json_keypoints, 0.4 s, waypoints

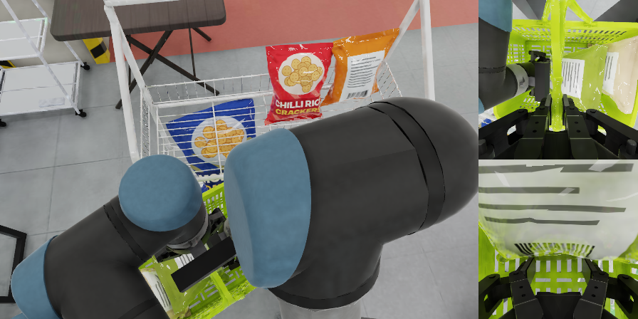R 285 34 777, -15 37 -92, 92 38 0, 58. L 264 64 1076, 0 1 -100, -42 91 1, 11. Camera 152 1 1651, 42 -7 -91, -15 -99 1
{"right": {"points": [303.8, -10.3, 886.7, 249.3, 18.8, 776.6, 321.7, 48.7, 776.6]}, "left": {"points": [263.7, 63.5, 1195.8, 257.1, 78.1, 1075.9, 270.1, 50.1, 1075.7]}}

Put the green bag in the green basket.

{"right": {"points": [304.5, -9.7, 884.1, 248.3, 22.3, 775.7, 320.6, 52.5, 775.4]}, "left": {"points": [263.7, 63.6, 1195.7, 259.3, 73.4, 1075.7, 267.8, 55.2, 1075.6]}}
